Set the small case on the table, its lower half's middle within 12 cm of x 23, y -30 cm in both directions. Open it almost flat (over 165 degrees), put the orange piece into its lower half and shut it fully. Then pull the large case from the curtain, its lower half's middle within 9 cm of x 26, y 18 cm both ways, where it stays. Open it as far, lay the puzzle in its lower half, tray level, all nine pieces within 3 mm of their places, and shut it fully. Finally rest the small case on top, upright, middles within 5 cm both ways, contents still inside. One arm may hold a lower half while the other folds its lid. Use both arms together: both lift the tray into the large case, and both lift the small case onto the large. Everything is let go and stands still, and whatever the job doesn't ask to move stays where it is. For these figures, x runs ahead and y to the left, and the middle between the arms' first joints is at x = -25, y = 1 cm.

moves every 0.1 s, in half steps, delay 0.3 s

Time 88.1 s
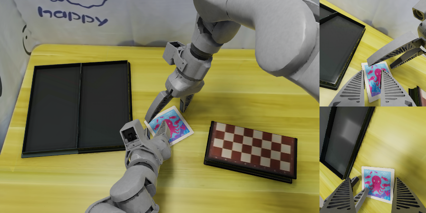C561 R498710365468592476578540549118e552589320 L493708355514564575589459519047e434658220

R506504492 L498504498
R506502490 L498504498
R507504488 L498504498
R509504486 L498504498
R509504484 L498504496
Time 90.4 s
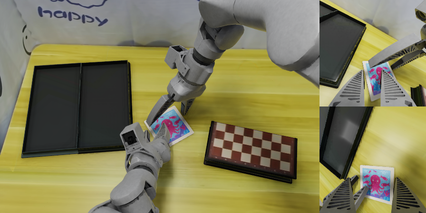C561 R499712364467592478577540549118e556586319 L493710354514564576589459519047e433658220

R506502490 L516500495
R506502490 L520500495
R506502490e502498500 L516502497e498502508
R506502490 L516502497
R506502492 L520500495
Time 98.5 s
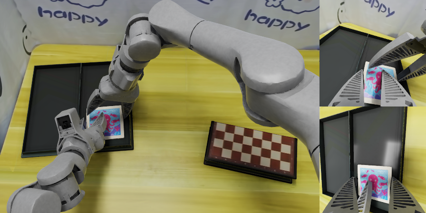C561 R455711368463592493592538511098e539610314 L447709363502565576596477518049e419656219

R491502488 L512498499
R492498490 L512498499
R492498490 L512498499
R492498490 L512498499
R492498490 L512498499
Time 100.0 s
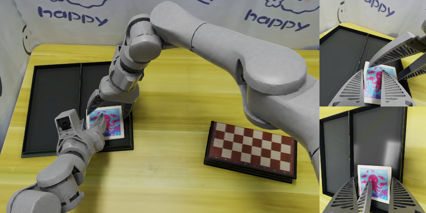C561 R455712368462592493592538511099e540612313 L447710363502565576596477517049e418656218

R508458500 L494468500
R512442503 L490458500502498500500
R526438503 L476460499508500504500
R536440500504502502500e574482505 L462470498510502506500
R532456501508506504500e584490498 L454484496510500508500
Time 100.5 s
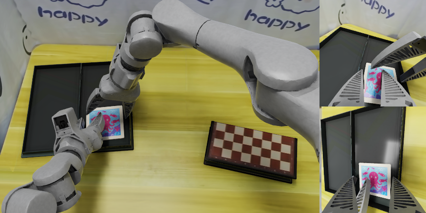C561 R456707367463592492592538511102e544610314 L445706363502565576596477517049e418655218

R528478499508508506500 L458490498510500508500
R526488501510508506500 L462496496510500508495
R524486501510508506500 L460502496510500508495
R520488499510510508496 L462502496510502508495
R518492499512512507500e567494479 L460502494510502508500
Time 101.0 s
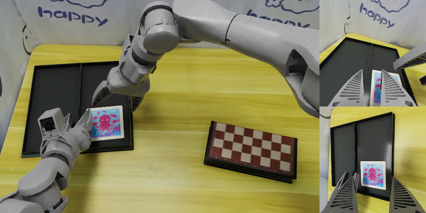C561 R462697366460592498591540510102e561607314 L438701362500558581597480515048e412652212

R518496499514514507495e565492477 L462502494508500508500
R518490505516512507500 L462502494508500508500
R524488505523516511495 L448500496514502509495
R532492499527522515495 L434500495519502511495
R536496490525526517493 L428502491519502511492
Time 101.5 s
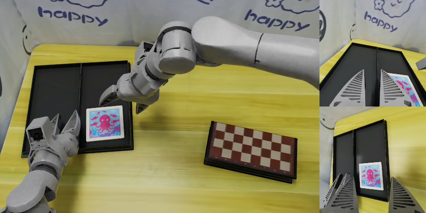C561 R466696366455589511589545506097e577608309 L429701361498551586598484512042e407647207

R536496490525526517500 L429502489519502513495
R536498488527524517494 L430502491519500513493e497488486
R533498487525524519500 L430502491519502513500e500494492
R533498487525524519494 L434500493519502511494
R534500489525524517500 L436502493517500511500
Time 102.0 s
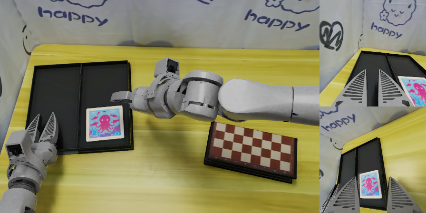C561 R474692368450576541584555502086e593614294 L413701360495537593599492508030e402642202

R533502487525524517493 L454498498512500507500
R533500487525524517495 L470496501508500506500
R533502487525526517493 L486494503506500504500
R534504489525526517500 L494494502
R531508487523524517494 L498494502
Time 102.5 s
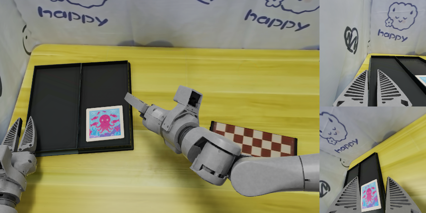C561 R483689367451554568575566501075e599626277 L399703358494524597600499507023e402641202

R527510487519520513500 L500494502
R517508487514514509500 L498496502
R514504491512512509500 L498496502
R514500497510510508500e478534457 L500496502
R512500497510510508500e480532455
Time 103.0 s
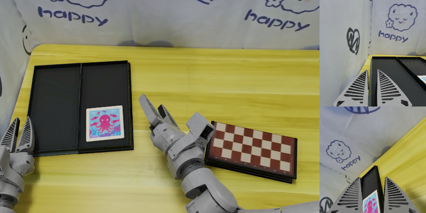C561 R491688365460531586566575503066e594639265 L398702358494523597600500507023e402642202

R509510488508508506500
R510506492506506504500
R510498500508506504495
R510496502510508506495e476526457
R506498500506506504500e482520461
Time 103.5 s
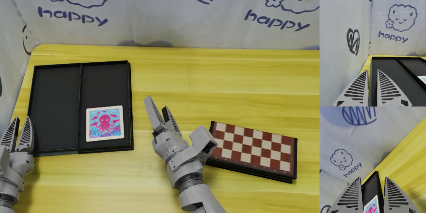C561 R494688364466520592561579505066e589646257 L398702358493522597600500507023e402642202

R499516486
R498506496
hold
hold
hold
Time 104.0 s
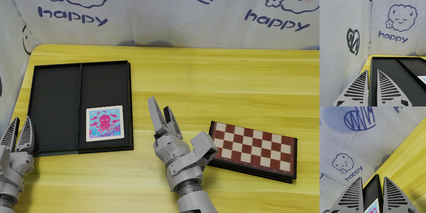C561 R496687364469515594559580507060e585650251 L398702358493522597600500507023e402642203

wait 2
R510500496 L498508500
R518500493500502500500 L498514500
R537500482500504502500 L500528500
R553500476500508502500e518494445 L502538500
R563502471500508500500e521492431 L502538500498502498495
R562516457498506500500 L502532500498502498495
R566514459498506500500 L504520500500500498494
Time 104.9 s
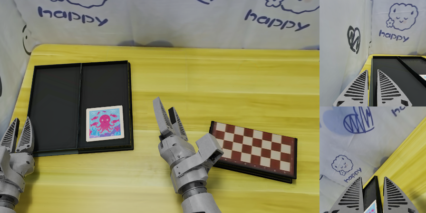C561 R501686363472514595560580506060e588648249 L397705358493522597600501507023e402643204

R571506467500510500500 L502514500
R569506467500510500500e517484441 L502508500500500500492
R567504467500508502500e515482433 L504506498500500500493
R564518455496506500500 L504498498498502506495
R566520459496508500500 L504492498498500510496
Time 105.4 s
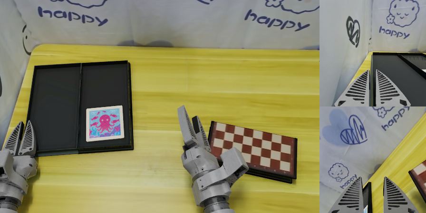C561 R518686356479512597560580503060e593645237 L397710359493522597600500507013e403645206

R571508469500510500500 L506476498497500522500
R571506469500510502500e512476447 L508464496495500532500
R571506467500508502500e511474441 L512456495494500536500
R564520453494506500500 L514456495494500538505
R566518459494506498500 L518456497496500538500
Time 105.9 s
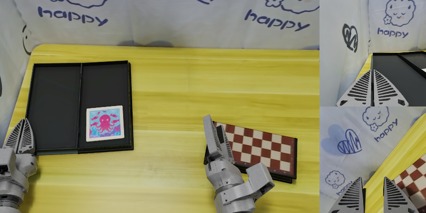C561 R534686350485511598560580500060e597640226 L398705359491521597599512507003e403644205

R571506469496506500500e520462465 L520458497496500538500
R571506471494502498500e526450465 L524458497494500540500
R562522459488498499500 L524458497494500540500
R564522463488496497500 L528462499494500538500
R567510471490496496500 L530464499496500538500
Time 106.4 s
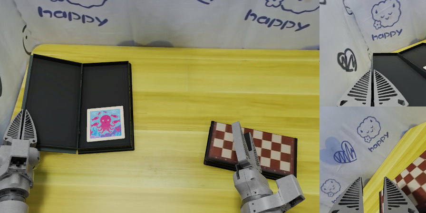C561 R552687343491512599560580496060e602632218 L402693359483520597589546506003e402641202

R569508473490496496500e536428494 L534466501496500540500
R569508473490496496500e532428497 L536468500496500540500
R548526458486496497500 L528476503495498530500e513514511
R535520468490496496500 L520484501497498522500e513514511
R531508483494498498500 L518486501497498520500
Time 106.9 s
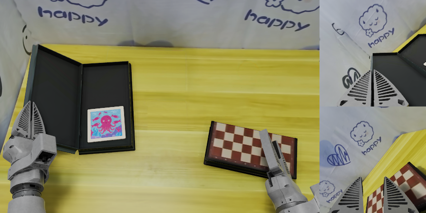C561 R569688338489519598562578492060e611616216 L411683360477516596567575504003e402641202

R531506485494498498500 L518488501497500520500
R545508480494496498500 L528484503497500528500
R557516469490496498500 L540480504498500536500
R562550445482496499500e498454464 L544482506496498540500
R563568435480498499500e494464460 L544486506496498540500
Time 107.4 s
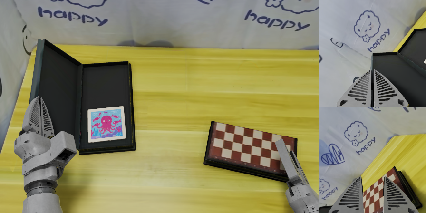C561 R578689334487523596564576490060e615605218 L417678360474512596549587502003e404645206

R551572440482500499500e490486454 L542490506496498540500
R528566447486500499500 L544494506496498540500
R507524486 L544498506496498540500
R504498506e489512470 L544502506496498540500
R498496504e484510465 L542508506496498538500
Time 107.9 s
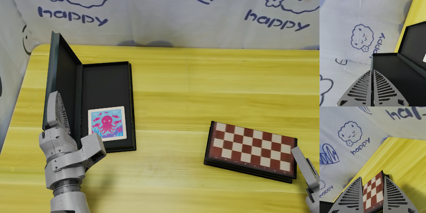C561 R589697328485530594565575486060e615600211 L431674361471505596515599499003e408651215

R506506492 L536510504497498534500
R504504494 L524510503497498524500
L518512503497498518500e536508500
Re480512461 L518512501499498518500e538506494
Re476514453 L520512499499498516500
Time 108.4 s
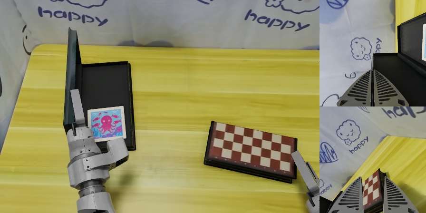C561 R589698328485530594565574487060e612602205 L442674362471498596483598497003e416657224

R506506494 L518512499497500512500
L510510500496498508500
L508508500498498506500
Re481512469 L508508500498500508500
Re479514467 L508508498498500508500e518500491
